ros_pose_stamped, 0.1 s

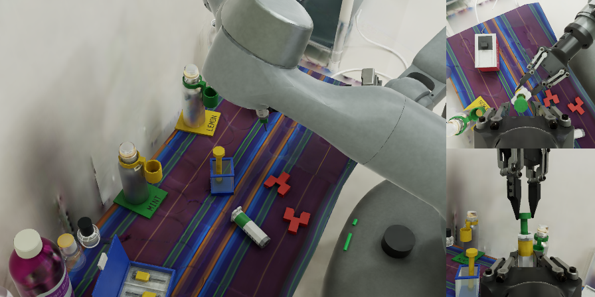R 463 -117 168, 95 28 -17, 30 -94 14, 25. L 473 -104 239, -11 -17 -98, -88 47 1, 37. Camera 141 676 1068, 29 -55 -78, -89 -46 0
right_pose: {position: {x: 0.4626, y: -0.1170, z: 0.1683}, orientation: {x: -0.749, y: -0.160, z: -0.641, w: 0.047}}
right_gripper: {position: 0.0249}
left_pose: {position: {x: 0.4734, y: -0.1038, z: 0.2392}, orientation: {x: 0.512, y: -0.853, z: 0.047, w: 0.091}}
left_gripper: {position: 0.0369}

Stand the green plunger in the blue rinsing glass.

right_pose: {position: {x: 0.4626, y: -0.1171, z: 0.1683}, orientation: {x: -0.749, y: -0.160, z: -0.641, w: 0.047}}
right_gripper: {position: 0.0000}
left_pose: {position: {x: 0.4708, y: -0.1053, z: 0.2329}, orientation: {x: 0.510, y: -0.854, z: 0.047, w: 0.096}}
left_gripper: {position: 0.0000}
